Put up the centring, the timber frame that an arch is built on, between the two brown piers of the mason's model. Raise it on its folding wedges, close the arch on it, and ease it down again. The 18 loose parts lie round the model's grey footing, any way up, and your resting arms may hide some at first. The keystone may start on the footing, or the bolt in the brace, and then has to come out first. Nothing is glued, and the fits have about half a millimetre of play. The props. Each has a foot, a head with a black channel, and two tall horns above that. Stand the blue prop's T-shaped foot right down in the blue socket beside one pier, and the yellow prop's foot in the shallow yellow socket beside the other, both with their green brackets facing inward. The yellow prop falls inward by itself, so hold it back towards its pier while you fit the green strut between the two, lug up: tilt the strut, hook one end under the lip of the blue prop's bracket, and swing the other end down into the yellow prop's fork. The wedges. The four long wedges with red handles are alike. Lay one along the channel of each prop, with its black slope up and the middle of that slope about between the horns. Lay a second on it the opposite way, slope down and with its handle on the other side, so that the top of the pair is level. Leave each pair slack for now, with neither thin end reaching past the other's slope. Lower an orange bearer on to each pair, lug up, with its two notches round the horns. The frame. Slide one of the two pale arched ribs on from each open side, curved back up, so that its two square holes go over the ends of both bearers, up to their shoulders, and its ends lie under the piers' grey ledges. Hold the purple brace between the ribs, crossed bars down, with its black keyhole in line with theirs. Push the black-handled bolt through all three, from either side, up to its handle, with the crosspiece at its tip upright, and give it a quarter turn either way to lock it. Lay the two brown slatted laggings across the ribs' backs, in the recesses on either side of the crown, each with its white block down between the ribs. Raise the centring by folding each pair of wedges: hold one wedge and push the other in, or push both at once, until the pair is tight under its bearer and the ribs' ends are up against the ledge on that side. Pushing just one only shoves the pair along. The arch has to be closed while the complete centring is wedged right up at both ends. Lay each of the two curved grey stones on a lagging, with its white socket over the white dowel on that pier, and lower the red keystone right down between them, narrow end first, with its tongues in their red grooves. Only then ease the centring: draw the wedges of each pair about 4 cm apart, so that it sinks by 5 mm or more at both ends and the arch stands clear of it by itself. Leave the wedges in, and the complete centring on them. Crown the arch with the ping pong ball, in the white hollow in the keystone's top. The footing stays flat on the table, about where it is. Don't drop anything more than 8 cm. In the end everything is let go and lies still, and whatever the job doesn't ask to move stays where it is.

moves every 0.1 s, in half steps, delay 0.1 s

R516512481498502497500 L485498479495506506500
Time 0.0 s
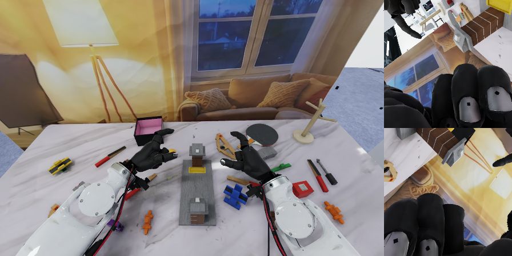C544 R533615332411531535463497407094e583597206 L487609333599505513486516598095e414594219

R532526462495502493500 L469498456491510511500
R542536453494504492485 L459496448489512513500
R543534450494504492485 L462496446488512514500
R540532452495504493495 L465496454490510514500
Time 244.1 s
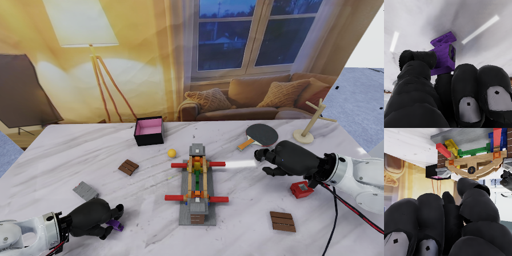C544 R554606317438578511537540416018e616527244 L441643290549586488526499597014e376538228

L500500500500500500489
L500500500500500500489
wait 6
R524510500497516502500 L504474502
R547518501493530505500 L510450503
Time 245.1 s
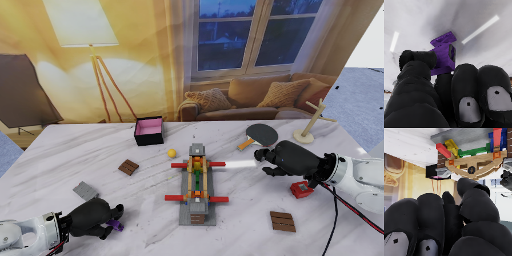C544 R554607318438578512534540415018e616527244 L441642289549586487526499597014e376538227

R549522497491530504500 L527438518503496498490
R542520497492526503500 L543440526502494496490
R535516497495522503500 L547446525
R535516497493522505500 L549450527502498496490
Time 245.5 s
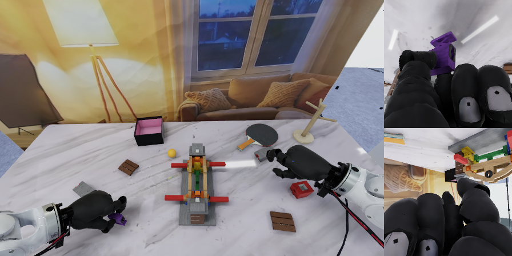C544 R564610318440577521515537408018e619528238 L446632292550586488523500597014e375536223

R536518499492524503500 L551450527502496496490
R536516499494524502500 L555452525502496496490
R537516496495524503500 L557454528502496496490
R537516496493524505500 L560456529502498496490
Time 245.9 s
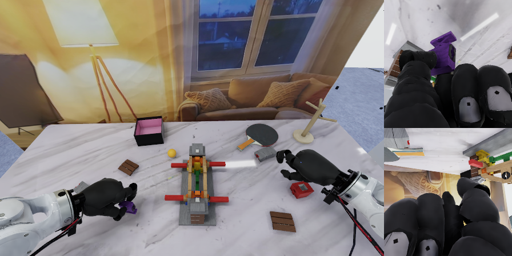C544 R573613319443576530495533406018e622530233 L457623298552585491519499598014e376535227

R535518497492522503500 L559456527502498496490
R535516497495522503500 L559460527500496497490
R536516499495524503500 L561462528500496497490
R536516499493524505500 L563462526502498496490
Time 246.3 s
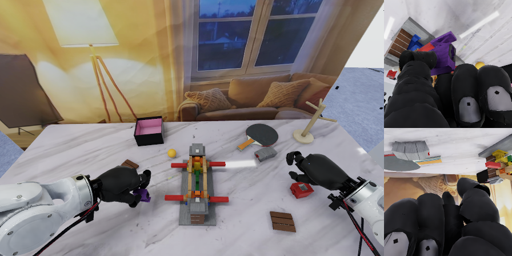C544 R580616319446577535480529406018e623531230 L467616303554584492515499599014e378534234

R534516500493524505500e506512481 L561464528501498494490
R536516499494524502500 L562464529501496494490
R533514498495522503500 L560466529
R533514501495522503500 L562470529502496496490
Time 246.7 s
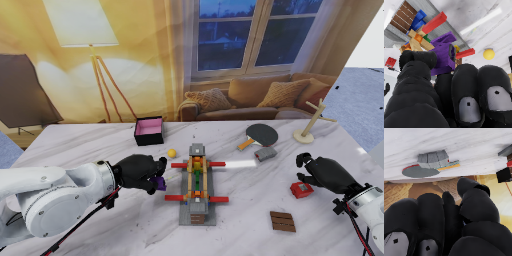C544 R589619319451577541463525410018e624533227 L479610309557582494512499599014e383534243

R534516500495524503500 L562472532502496496490
R533514498495524503500 L562474529500496497490
R536516499493524505505 L562478529500496497490
R540516501493526505505 L566480531501496494490
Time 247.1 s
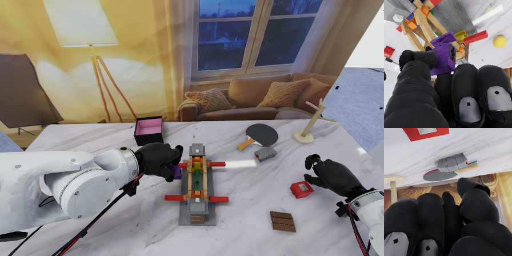C544 R597623320457578547447520418019e624534226 L491605315559581496508499600014e390534253

R533514501494522502500 L553486526
R537516503494524502500 L549492524500496497490
R547518504493530505500 L550496526500494497490
R554522503493534505500 L540508518
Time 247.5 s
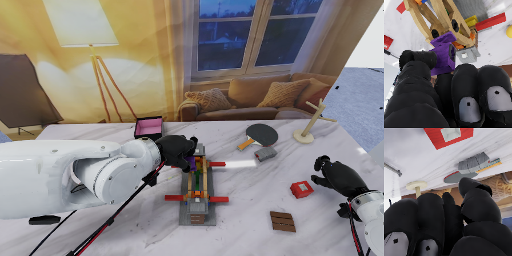C544 R606626320465579550431515429021e624535227 L502603320561579498504499600014e398536261

R554522503492534503500 L523522511
R552522505492534503505 L508518504
R553520506492534503505 L503506500
R553520506492534503500
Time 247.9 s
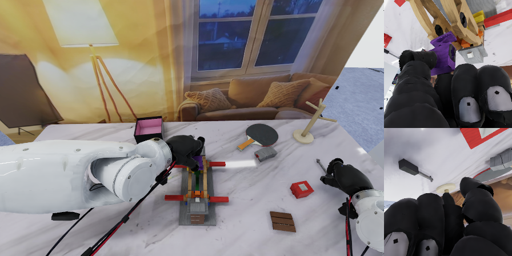C544 R618631320476581553414508450024e623536230 L506605322562579499504499600014e402538264

R553520506493534505500
R553520506493534505500
R552518507494532502500
R532510507496518501500
